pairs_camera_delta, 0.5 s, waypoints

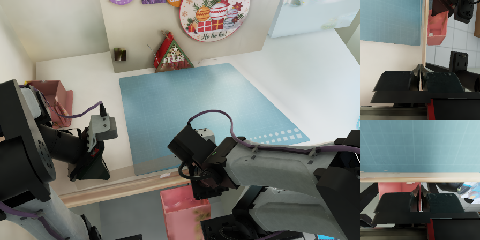R 58 177 766, -9 26 96, 98 -18 13, 3. L -170 122 713, 74 36 56, 26 62 -74, 1. Camera 706, 2 -53 -85

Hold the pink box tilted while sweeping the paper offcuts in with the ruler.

R: position x=-1 y=-2 z=+1 rotation rx=+0.8 ry=+0.0 rz=+0.1 grip=-3 | L: position x=+8 y=-4 z=+4 rotation rx=-4.9 ry=+1.7 rz=+2.5 grip=-1
